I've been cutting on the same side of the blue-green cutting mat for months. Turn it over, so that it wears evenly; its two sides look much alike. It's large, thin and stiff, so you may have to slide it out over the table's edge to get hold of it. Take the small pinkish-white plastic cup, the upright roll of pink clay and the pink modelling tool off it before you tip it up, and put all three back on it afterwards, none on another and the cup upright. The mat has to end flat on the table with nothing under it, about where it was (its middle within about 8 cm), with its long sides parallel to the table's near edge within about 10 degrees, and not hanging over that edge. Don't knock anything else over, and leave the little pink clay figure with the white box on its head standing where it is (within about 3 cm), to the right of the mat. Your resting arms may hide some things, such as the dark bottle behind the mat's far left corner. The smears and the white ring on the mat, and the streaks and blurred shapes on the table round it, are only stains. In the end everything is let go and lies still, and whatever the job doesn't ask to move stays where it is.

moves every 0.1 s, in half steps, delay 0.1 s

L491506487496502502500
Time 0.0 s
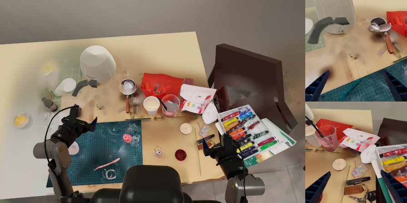C567 R570769321480556580597501523101e571757207 L415775349523560577596498473101e410764242

L485510474490502503500
L469516456481504506500e436472475
L464518446477506508500e419460469
L455532435472508513500
L458540429468508515500
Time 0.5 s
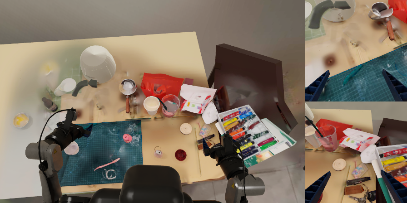C567 R570769321480556580597501523101e571757207 L408780337523573564595498468101e398757237

L452542426466508514500e428444476
L450544426464508516500e415426472
L447548418462510518500
L447544414464510516500
L459536435477506511500e456442475
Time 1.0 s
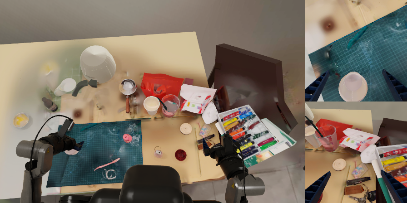C567 R570769321480556580597501523101e571757207 L395790318516592537592500461101e383744232

L474530459485504508500e470454479
L488518479494502503500
L497506492
hold
hold
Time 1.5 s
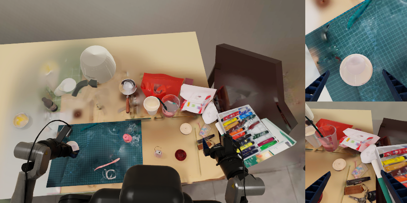C567 R570769321480556580597501523101e571757207 L392794312513594531592501460101e378737228

hold
L503514506
L505528511
L503544506e491486505
L502552502e486480500
L499544492
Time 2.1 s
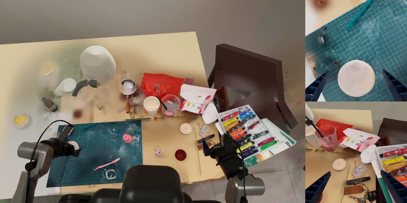C567 R570769321480556580597501523101e571757207 L393800314514594533592501460101e378737229

L501530494
L500514500498500500460e487480505
L500506500498500500460e483472506
L496500498498502502473
L498502496500502502491
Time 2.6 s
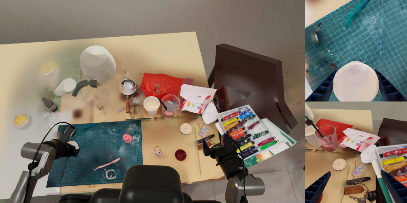C567 R570769321480556580597501523101e571757207 L393805314513594531592500460071e376733229

L498502496500500500491
L498502498500500500491
L498502498
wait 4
L500488498
L500474498
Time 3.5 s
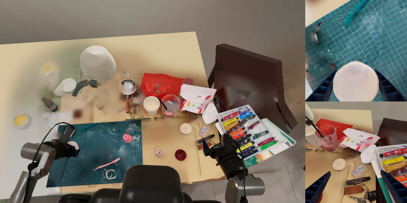C567 R570769321480556580597501523101e571757207 L393805313513594531591500460071e375732229

L518440504500508500490
L531418508500516500490e469436525
L570426520502528502490e469434547
L600448523502536502490
L624472522500538500490
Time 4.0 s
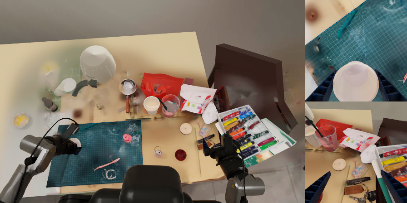C567 R570769321480556580597501523101e571757207 L403791315517594529585500448071e371723236

L624482524500534500490e504488589
L624488524502532500490e513494596
L620492525502532500490
L624496524500530500490
L624494524500528500490e549518598
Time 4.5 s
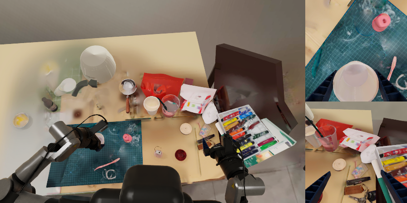C567 R570769321480556580597501523101e571757207 L433788321525594522567500426071e375724257

L624494524502530500490e554508597
L622496524502530500490
L626498522500530500490
L628498524500532498490
L628502524502532498490e587490582
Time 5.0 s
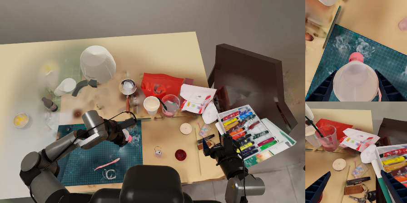C567 R570769321480556580597501523101e571757207 L464788326530594515546500411071e392730280

L626506522502532500490e592478577
L616518521502534502490
L611526518500532500490
L583542513500524500490
L563552509500520500490e560494521
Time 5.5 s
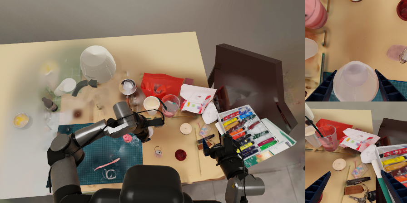C567 R570769321480556580597501523101e571757207 L494793332533594507519501402071e415730295

L532556506500512502490e535494512
L515550506500506502490
L506536501
L502524496
L502510500502502500522
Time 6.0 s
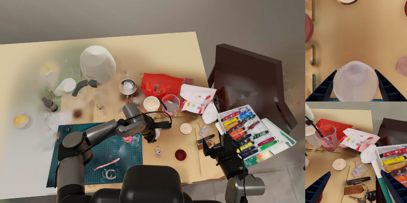C567 R570769321480556580597501523101e571757207 L500804333533594504511500401071e423731297

L502504498500502500522
L502498498500500498515e497488506
Le495488506
L498498504
hold
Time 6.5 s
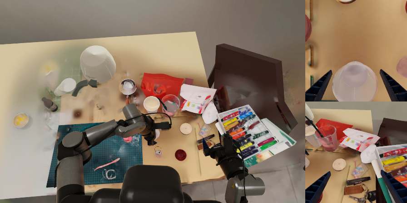C567 R570769321480556580597501523101e571757207 L500805333534594504511500401091e423730298

hold
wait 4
L498480500
L496460500
L470434497500500498500
L444418494501500494500
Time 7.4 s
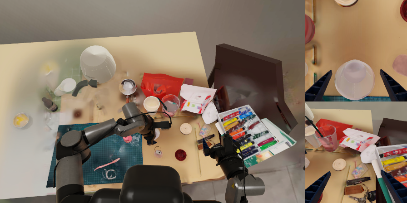C567 R570769321480556580597501523101e571757207 L499800332534594503510500401092e420728297

L406440492503498488485
L385472485504498482485
L373498480500498484488
L377504480500498484500e389484415
L411514486501496488500
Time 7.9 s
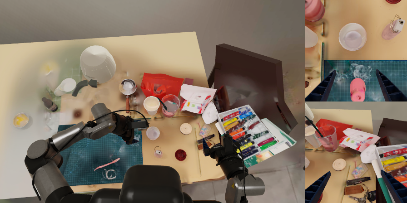C567 R570769321480556580597501523101e571757207 L475790329546589505509501400075e395723287

L441520491500496496500
L477512493
L490502499
hold
hold
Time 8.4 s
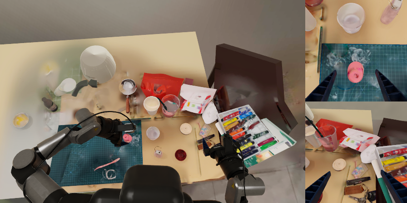C567 R570769321480556580597501523101e571757207 L464793327549587506511501401074e386723278

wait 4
L498518502
L496534502
L498554498
L500564498
L500552496
L500534496
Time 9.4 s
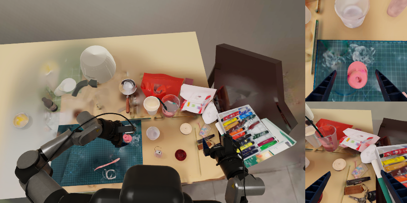C567 R570769321480556580597501523101e571757207 L464804327549587506511501401074e387726278

L500516498500500500460
L500506496498500500460
L500502498500502500470
L500502498500502500489
L500502498500500500490
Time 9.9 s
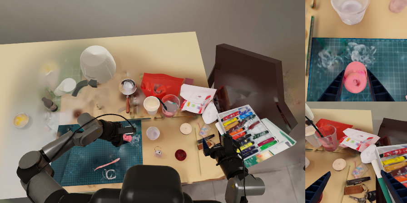C567 R570769321480556580597501523101e571757207 L464805327549587506511501401042e387727277

L500502498500500500490
L500488498
L500472498
L507434495
L511406489500504500490
L534404466502512500490
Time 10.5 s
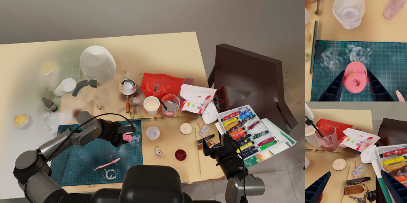C567 R570769321480556580597501523101e571757207 L465797325549587505511500401042e386725278

L553418441502518500490
L574450416502524500490
L581476406502526500490e528522521
L588498393500528500490e543538527
L590506393500526500490
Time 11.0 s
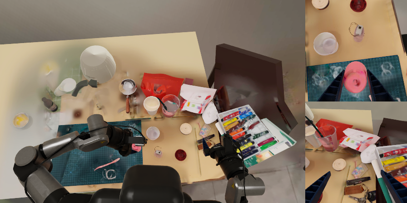C567 R570769321480556580597501523101e571757207 L481783307549587498494501400042e389722282

L579534404500526500490
L570556415500524500490
L547576439498514500490
L529582459498508500490
L510574479
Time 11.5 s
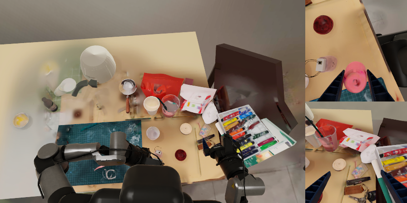C567 R570769321480556580597501523101e571757207 L498797288549587490477501403042e401734285

L508560487
L503542494
L501528494
L502512496500502500525
L502504496500502500525
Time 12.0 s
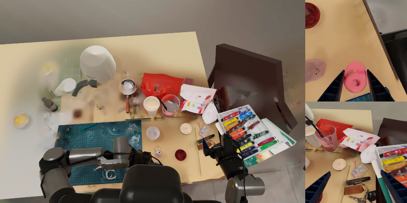C567 R570769321480556580597501523101e571757207 L498806286548587489477501403045e402739282

L500500498500502500518
hold
hold
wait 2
L500484500
L498468500
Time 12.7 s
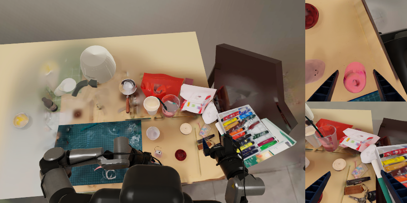C567 R570769321480556580597501523101e571757207 L498805286548587488476500403066e402739282

L479440510502492502500
L458422517502484504500
L429438542503478506493
L406462564503472506493
L392482568501466508483
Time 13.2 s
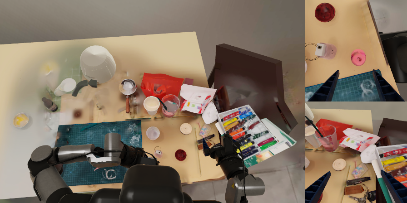C567 R570769321480556580597501523101e571757207 L488792291546588494488500401062e393730282

L390492564501466508487
L386498534501464510480
L381500505499462512486
L389508469497466510493
L393514452499466510500e446436407
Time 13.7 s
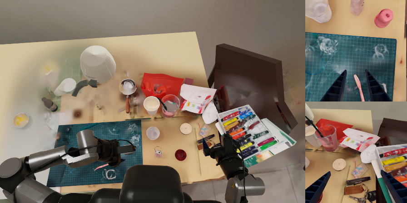C567 R570769321480556580597501523101e571757207 L459790300539592508520501402035e376715268

L406540455497470510500e464456422
L419560471495474508500
L449558484496484504500
L477548489498494502500
L496526496
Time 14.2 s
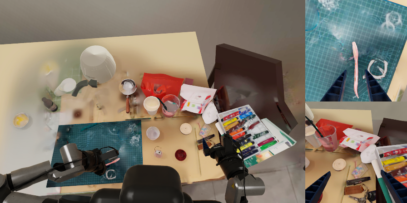C567 R570769321480556580597501523101e571757207 L440801293531594514540501408035e369707253

L500510496
hold
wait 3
L494510497
L490522497
L492528497
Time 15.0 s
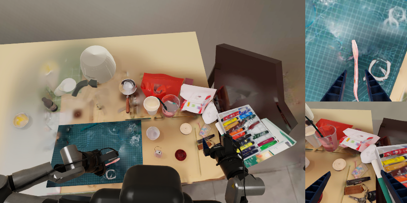C567 R570769321480556580597501523101e571757207 L439805293531594514540501408035e369710252

L496528498
L500520498
L500512498
L502504498500500500465
L500502498500500500465
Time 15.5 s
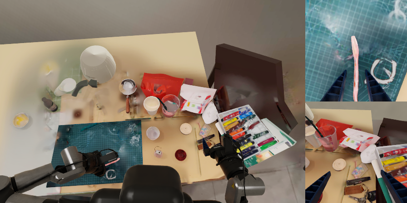C567 R570769321480556580597501523101e571757207 L439809293531594514540501408028e369712252

L500500498498500500479
L500500498500500500489
L500500500500500500489
L500500498500500500489
hold
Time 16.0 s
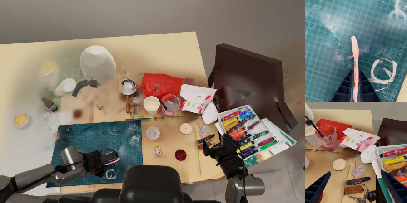C567 R570769321480556580597501523101e571757207 L439809293531594514540501408011e369712252

L502486498
L502474498
L505440507
L511414509
L542410525502504500490
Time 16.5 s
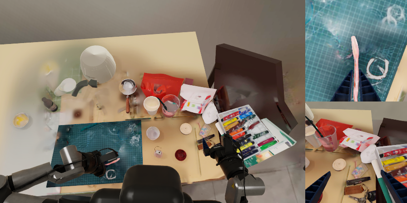C567 R570769321480556580597501523101e571757207 L440798292531594513540500408011e370710255

L564420535
L591442548504506498490
L599464553504506498490
L607480552502506498490
L609486552502506498490
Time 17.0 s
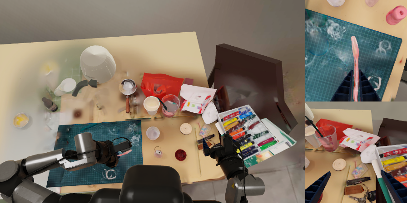C567 R570769321480556580597501523101e571757207 L458787302531594513538500407011e378716270

L613492551500506498490
L614496547e600510592
L616496543500506500490e603494584
L614496539502508500490
L617500531
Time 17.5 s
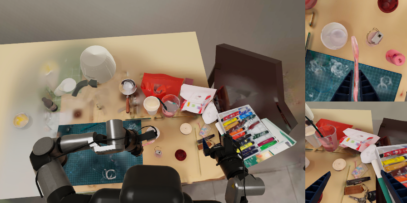C567 R570769321480556580597501523101e571757207 L487786314532594511533500406011e403724292

L617504529500504500490
L616512525500506502490e612478541
L612520525502506502490e609472530
L596538523
L584554519500504500490
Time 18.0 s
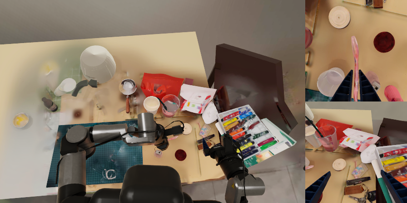C567 R570769321480556580597501523101e571757207 L518790321532594511529501404011e431724301

L555566512
L533570508
L514564504
L506554499
L502536500
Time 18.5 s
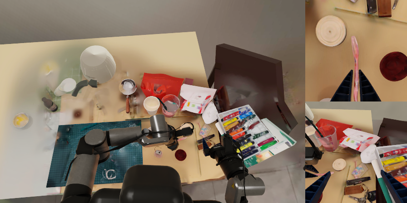C567 R570769321480556580597501523101e571757207 L527805323532594510528501404011e443728299

L500524498e504498500
L502510500500502500517e502490504
L498502502502502500518
L500498504500500500514
hold
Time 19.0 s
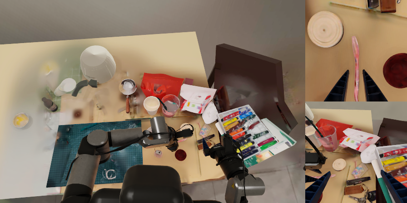C567 R570769321480556580597501523101e571757207 L527809323532594510527501404027e445729299

hold
hold
hold
L500482500
L498468500
L483438506500500502500
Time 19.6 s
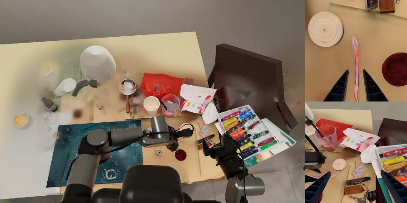C567 R570769321480556580597501523101e571757207 L527807323532594509527500404027e444727299

L467416508500502504500
L434424517497506506500
L403446521495508509500
L380470527495506511500
L381482523497504510500
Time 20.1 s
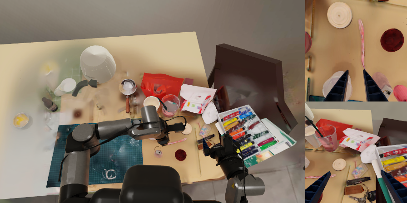C567 R570769321480556580597501523101e571757207 L508791326526597504521498402027e430718303

L377494522497504510518e416466495
L377496521495506509518e420464491
L373498524497504510525
L373502522497504510516
L373504520495504509524
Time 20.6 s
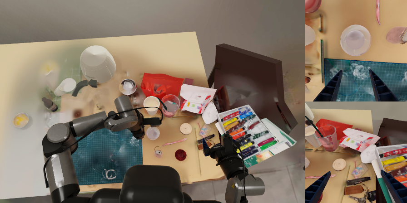C567 R570769321480556580597501523101e571757207 L477790332517598499515497401059e412711300

L375500520495504509517
L373502522495502509525e448470478
L375504522497502510517e456468479
L373510522497504512519
L375516520497504512511
